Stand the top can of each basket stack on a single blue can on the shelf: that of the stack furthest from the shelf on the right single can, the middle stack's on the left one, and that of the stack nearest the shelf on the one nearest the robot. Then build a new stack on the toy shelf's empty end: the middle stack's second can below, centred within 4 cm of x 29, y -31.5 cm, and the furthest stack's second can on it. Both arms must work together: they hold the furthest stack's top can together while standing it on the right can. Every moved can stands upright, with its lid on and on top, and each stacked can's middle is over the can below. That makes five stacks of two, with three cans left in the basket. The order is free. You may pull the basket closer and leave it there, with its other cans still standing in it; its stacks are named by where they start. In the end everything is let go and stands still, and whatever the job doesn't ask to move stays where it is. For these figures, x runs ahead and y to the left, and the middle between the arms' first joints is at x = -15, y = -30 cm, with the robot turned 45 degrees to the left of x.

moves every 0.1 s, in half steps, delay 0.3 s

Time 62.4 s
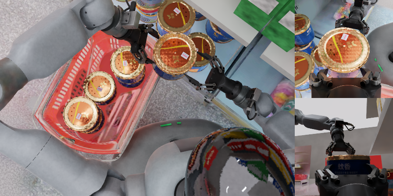C581 R531755320417464543546502589083e646752221 L509755328555583490484499401082e410664272

R541486484499506496500 L569488472493510479500
R539488486499506494500 L567488472494510477500
R533492481499504492500e498476451 L562494467494510475500
R530496478497502491500e487484441 L558496465492508472500
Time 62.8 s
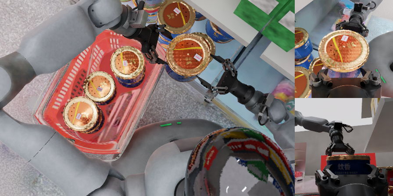C581 R542753318419468549551502586083e649745211 L521754327564576485478498402082e412667277

R526498476497502493500 L553498462492508472500
R522498475497502491500 L551498459492508472500
R527506470496502489500e490470446 L556504454491508468500
R534510467494502487500e482470436 L562510451489508466500
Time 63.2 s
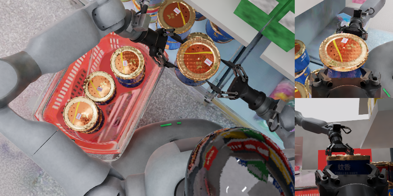C581 R549755314419475552554502584083e649738201 L529755324573565480475498403082e413674280

R550526465492502485500 L579524448489508466500e525558532
R564536468491502482500 L593532448489506466500
R569548474491498480500e495464467 L599544453492504476500
R570552481491496482500e490486474 L600546459494504485500
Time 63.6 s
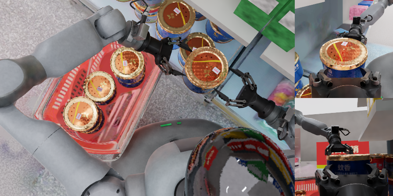C581 R557759308418485556556502583083e648731192 L537760318584549475472498404082e414684283

R572554491492496485500 L602540467497504491500
R572558495492496487500 L600542471499502496500
R571558501494494487500e504512515 L601542475502502500500e579516549
R570560503494492487500e499524516 L599544475501502504500e586508548
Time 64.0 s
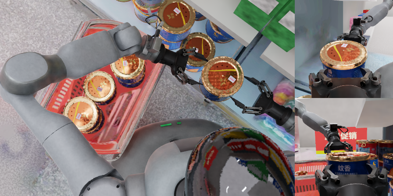C581 R573771304417500556556501583083e648725186 L553772314589538474473497404082e422695291

R570558505496492487500 L598542479501502506500
R568558505496492489500 L598544479501500506500
R562552508496494489500 L592542480501500504500
R556550507495494491500e500530526 L586536479501500504500
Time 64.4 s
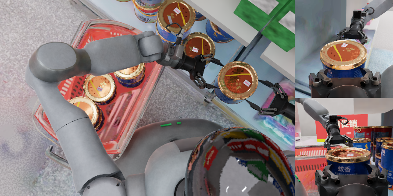C581 R587783304417511554555501584083e649726188 L567784313587543477475498403082e435699299

R543538507497494493500e495536521 L576526480502500502500e568518519
R538532506499496494500 L568518480500502500500
R525522506499496496500 L558510481498502500500
R517516505 L550504479
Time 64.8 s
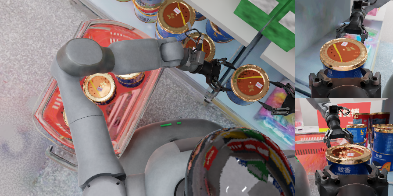C581 R602796305416520550551500586083e652729195 L582796313584551480478498402082e449704304

R503502505 L538494480
R493494503 L527486480
R489490504 L523482479
R489490504 L523480479
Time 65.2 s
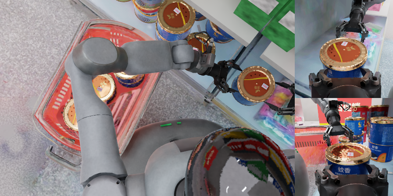C581 R610803305416525548550500587083e652732199 L590803313582554482480498402082e458707306

R489490504 L523480479
R489490504 L523480479
R489490504 L523480479
R489488504 L523480479
R489504504 L523496479
R489518506 L525510482
R489524504 L523516479
R489522504 L523512479499504496500
R490514502 L523504479499504496500
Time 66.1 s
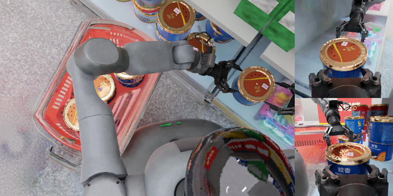C581 R611805306416525548550500587083e652733200 L590805314582554482480498402082e459709306

R490508502 L524498477499504494500
R490504500500498500500 L519496481499502494500
R492502501e491512494 L515496484499502496500
R492500499e489512494 L515494482
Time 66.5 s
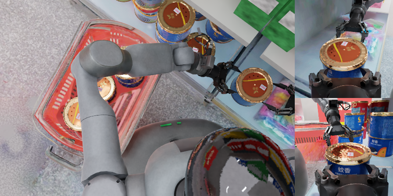C581 R611810306416525548550500587083e651737203 L590810314582555482480498402082e461712306

R490498498 L515494482
R490498498 L515492482
R490498498 L515492482
R490498498 L515492482
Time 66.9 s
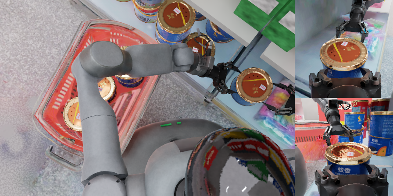C581 R611811306416526548550500587083e650738203 L590811314582554482480498402082e461712306

R490498498 L515492482
R490498498 L515492482
R490498498 L515492482
R505498493500500500514 L497496491498502498515
R520500487498502500500 L481500503500500500515
R537488473500504502496 L456486509500496500512
R546478463502506502492 L439472513500492500500
R532446450505514507493 L434452494500480498500
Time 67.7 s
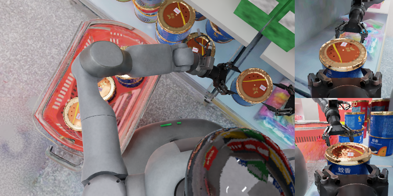C581 R612811305416525548550500587089e650738201 L590810313582554482479498402089e460712306

R511416443508522513500 L435440474500470498500
R453424440507516509500 L420444469499470508500e409426474
R405444445504510503500 L406450479497472518500e421414471
R372464452502502500500e421490409 L403462499498476524500
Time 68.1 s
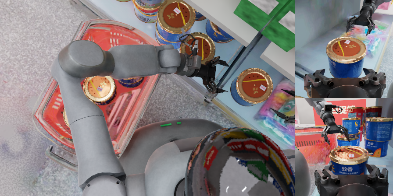C581 R618805299418522553555501584085e649733196 L580805316584554490488499401096e449707304

R363482458498496498500e415508424 L406474503496480526500
R362490474498494498500 L402474517496478526500
R360496476499490496500 L392474528496474526500
R361500482497486495500 L385472535494470523500
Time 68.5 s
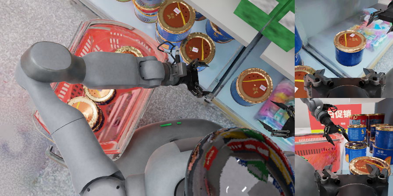C581 R600795286422520559561501580085e637726174 L558796315575566508512498401096e431690297

R366502489496482497500e472526496 L378470540495466521500
R373504498497478495500e488540514 L375474547495464519500
R378506505497476493500 L377480549493462517500
R369498510498472490500 L383504561491460517500
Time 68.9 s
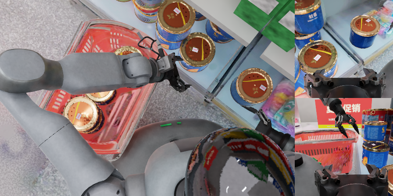C581 R576796282419525554556501583085e628727168 L538792321561578517530498405096e421678289

R362492515496468487500 L390524568489460519500
R361480521496464485500 L403554576487462518500e530488527
R365476521497462481500 L419572580487466518500e551496551
R384474516499466484500 L432572572489472517500
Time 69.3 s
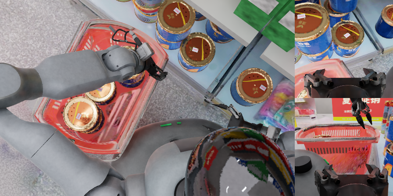C581 R548799283413534536539501592085e629739176 L510791333541587527558498419096e413672280

R399476512500470488500 L443566564492474513500
R426486507500478490500 L458552548493480509500e541510537
R443488505499484492500 L470538538495486507500e541500533
R468494499499490496500 L480518525499494504500
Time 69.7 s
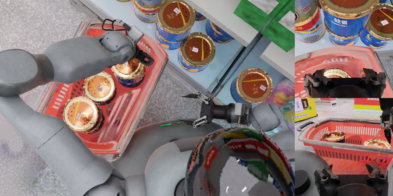C581 R523796288412546514516500599085e632755198 L495805347524594525575498434096e420672287

R486494498 L490506513
L495502503
L497500504
hold
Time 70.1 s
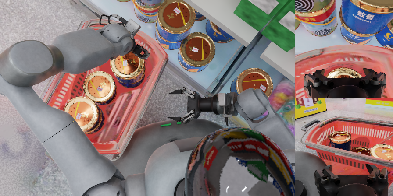C581 R514794290414550506507500600085e631763212 L490811352519595524580499440096e426674292

hold
hold
hold
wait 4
L500518500
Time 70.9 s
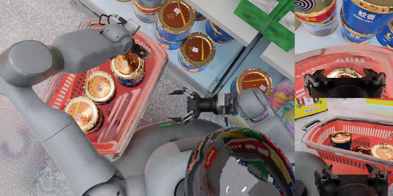C581 R514794289414550505506501600085e631763212 L490811353519595524580499440096e426674292

R498498500500498500500 L502534500
R496498499500496498500 L500550498
R496498501 L498556502e529524523
L498552502e529520523
R498500500500496498500 L498542500
R498498500 L498528500
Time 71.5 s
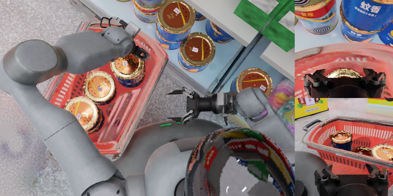C581 R513794289414551504505500600085e630763214 L490818353519595524580499440096e428679294

L498522500
R491506507 L489510492498502502500
R481508515 L475504480497504504500
R470510522500498498500 L461500467497506504500
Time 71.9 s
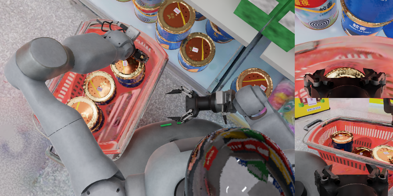C581 R513793289414551503503500600085e630764216 L489826353519595524580499441096e431682297

R463512527 L452502458495508503500
R459512530498496498500 L449502453493510503500
R459514528 L447502453493510505500
R459514532500498498500e455526542 L447502453495508505500
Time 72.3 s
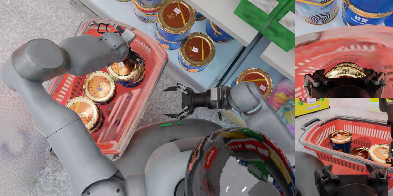C581 R508795293415552503503499600085e627767221 L484827350518596523578500438097e429681295

R457516530 L449502451495510505500
R457510528498498500500 L455502454493508503500
R464512523 L458502461493506503500
R473510520500498498500 L466500470495506503500
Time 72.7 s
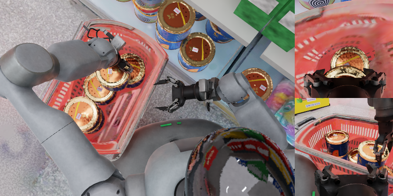C581 R500797300416554501501499600085e620772230 L474827341517597519574500432097e424678291

R479510515 L474500474497506504500
R481508515 L490484486
R479508515498498498500 L501468494
R473510520 L508448503
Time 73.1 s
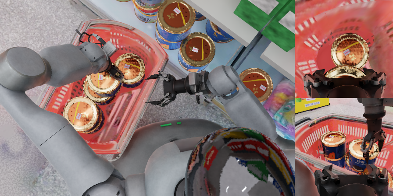C581 R494799304416555500499499600085e613775237 L466827335515598515570500429097e421675288

R466512525500498498500e462510533 L508436503
R454516533498496498500 L482438487500494498500
R443516542 L454446469503490496500
R447516538498498498500 L435470451501490496500e457464437
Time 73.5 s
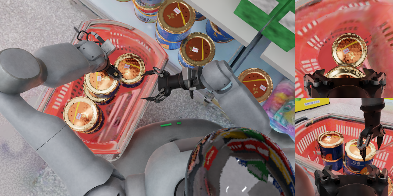C581 R489800308417556499498499600085e609776243 L466820334515598514569500428097e419670285

R455516529499498496500 L435484449501490496500e461474439
R463512527 L438494454500490498500
R470512522500498498500e486492540 L449494462503492496500
R479512517e496490536 L466494472
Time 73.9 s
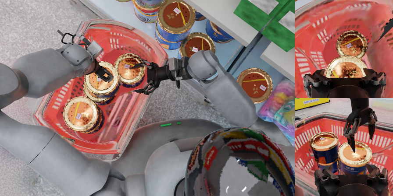C581 R480803315418557497496500600085e600777252 L458811330516597517573500432097e413662275

R486510512 L473496476500496498500
R495510505 L488498488
R498502502 L497500493
hold
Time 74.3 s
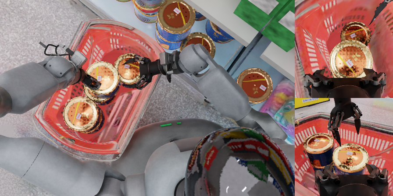C581 R473804320419558496495499600084e596776259 L445809323516597520577500436097e406660264

hold
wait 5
R493514503501500496500 L498508488500500500488
R487526504499502492500 L496518475502500498488
R477538506500502488500 L492530458502502498492
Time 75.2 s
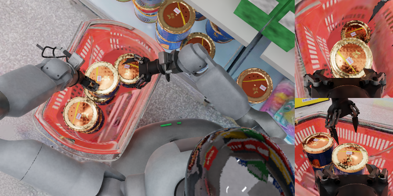C581 R473805320419559496495500600084e596775260 L444809322517597520578499437097e405660262

R472546508500502488500 L492538448
R477556504500500490500e484494524 L495548455500500498500
R484566501499500492500e491494519 L497558467
R490562500501500494500 L499556484
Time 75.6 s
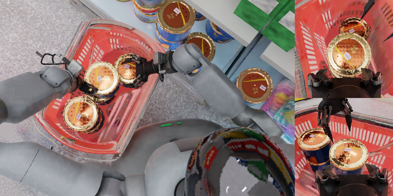C581 R470811322423563497496500600084e593775262 L443813316518596521577500436086e403663261

R490554496 L501548504
R486536496 L506532515
R485526494e496496514 L506522515
R481508491e499494518 L511506518502502498500
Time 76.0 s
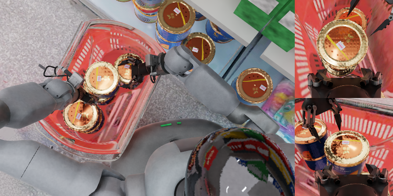C581 R467821323426567498497499600084e590774265 L443823310519596521577499436086e401669262

R486500488500496500500 L516498517
R486496486498496502500 L518494515503502496500
R483492481497496504500 L524490516503502494500e495504495
R485492479497496504500 L522490514503502494500
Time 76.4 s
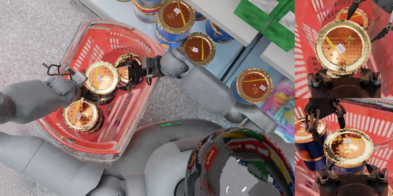C581 R464826322426567498497499600085e589774266 L445827313519596521576499435086e402673266

R485492479497496504500e503496509 L522492512503502494500
R485492479497496504500e503496509 L522492512505502495500
R485492479 L522490512503502494500
R485492479 L522490512
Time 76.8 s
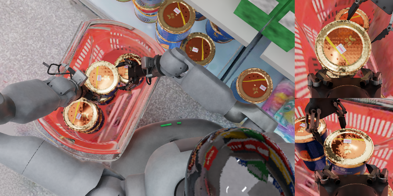C581 R464826322426567498496499600085e589774267 L445827313519596521576499435086e402674266

R485492479 L522490512
R485492479 L522490512
R485492479 L522490512
R483490477497496504492 L524490514503502496492
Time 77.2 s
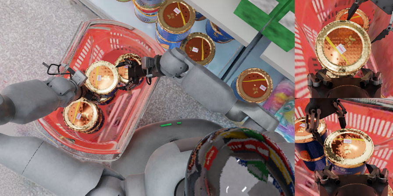C581 R464826322426567498497499600085e590773268 L445827313520596522576499435086e402674265

R482488475497494504492 L528488515505502495492
R479476477497496508493 L528478517505504493493
R477464476498498510490 L530468515506506491500
R479448478498500514504e518498499 L532454517507508491500
R481438479497502518500e525498496 L534446517510508489500
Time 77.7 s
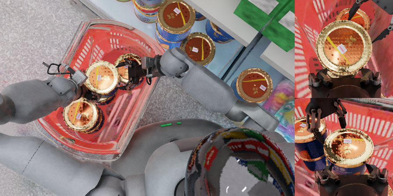C581 R464826322426567498497499600084e591773268 L445827314519596522576500435083e402673265

R489426478499502520500 L542436517510510487506
R497418477499504522500 L548428514508512487500
R507404481500506528500 L558414517510514485500
R511396483501506531500 L560406518511514483500
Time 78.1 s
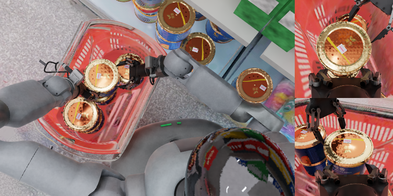C581 R464821323422563500500500600083e594773267 L445821315521595524574500433083e400670261

R515394484501506531500e545502458 L562406516511514483500
R516392486501506531500e543500460 L564406516511516483500
R517398484504506529500 L563412512511514483500e494478450
R515404484504506529500 L561416510511514483500e493484452
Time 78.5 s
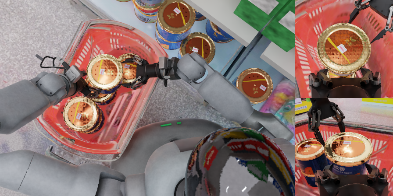C581 R470805323414550507509500600083e603775258 L450805317529592527568499427082e399662252

R513416484502504525500 L558428505506512485500
R510424485503502521500 L556436507506510487500
R499448484502500514500 L546458503506508491500
R489468482501496508500 L535478497503506492500
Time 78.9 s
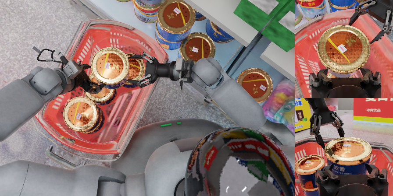C581 R477790323408535515516501599082e610775250 L456790319537588529562499422082e398657243

R483476481501494506500 L531488497501504492500
R483476481501494506500 L531488497501504492500
R483476481501494506500 L531488497501504492500
R483476481501496506500 L531488497501504492500
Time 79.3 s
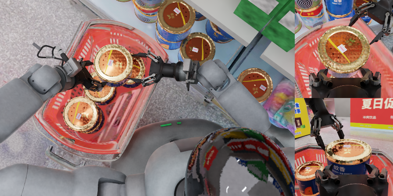C581 R479785324406530518519501598082e612774246 L459785320540587530560500420082e398655240

R483476481501496506500 L531488497501504492500
R483476481501494506500 L531488497501504492500
R482476483501494506500 L531486499501504492500
R482476483501494506500 L531486499501504492500
R482476483501494506500 L529488496501504492500
R482478483501494506500 L531488497501504492500
R493464483500498510500 L541472498504506490500
R505448483501500516500 L551458500504508488500
R521436483503502521500 L565446500506510487500
R531430483505502521500 L575440500506512485500
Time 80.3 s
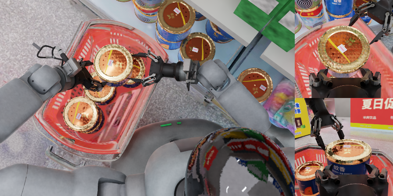C581 R479785324406530518519500598082e612774246 L459785320540587530560500420082e398655240

R549430483507504521500 L591436498509512483500
R564434482507504521500 L604438496509512481500
R576452478503504519500 L615450490509512481500
R583464477504502515500 L622462487509510483500
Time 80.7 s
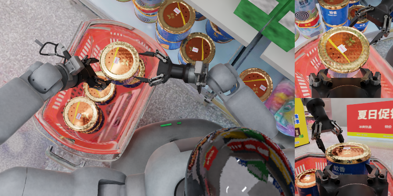C581 R487776323404519522523501597082e617773238 L466777320546584531557499418081e399653238

R585478473504500513500 L625476479507508483500
R585484473504498511500 L623482479506508485500
R585490473503498509500 L623486479504508485500
R587492477503498507500 L622484483507508483500e510522562
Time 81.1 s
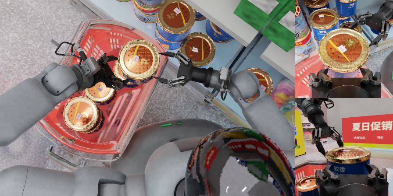C581 R505769322404508528528501596082e626768226 L484770320553578533553500415082e399654240

R588498483503498507500e527470460 L623486489507508483500e517526572
R587500487501498506500e519474467 L623484493507508481500
R585504501 L620484507509508479500
R583506511502498502500 L619486517509506479500
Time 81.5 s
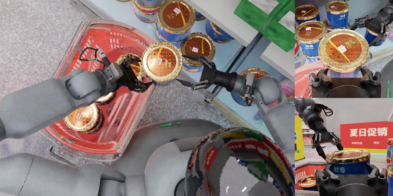C581 R524768320404502529529501596082e635761217 L503771318559573534552499414082e401657252

R579508527 L612488532511508480500
R574512534500500500500 L607490539511508480500
R556514543501500496500 L592494549508508485500
R541516547499498496500 L577496553504506488500
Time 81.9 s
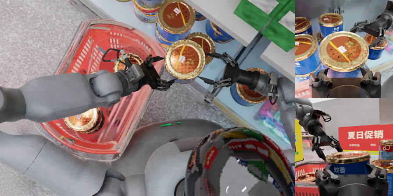C581 R543770323405499531531501595082e639756215 L523772321566565537550498413082e408663269

R525514546499498496500 L561494550504506490500
R514516539497498493500 L552494543503506492500
R506512527497498493500 L544492531503506494500
R503508519 L539488524503506494500
